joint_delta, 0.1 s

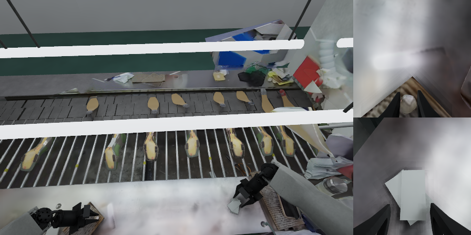R joints -10 -43 42 78 12 22 77, 362 -234 28, -39 51 -76, 84 53 -8, 46. L joints -17 63 -28 -82 13 -18 44, 298 411 29, 13 -65 -75, -98 -20 0, 20. Torso joints -170. Base. Camera 157 62 900, 63 -1 -78, -1 -100 0

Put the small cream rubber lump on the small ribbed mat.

R499504502492503504498502 L501495499503499499500487 B500500500
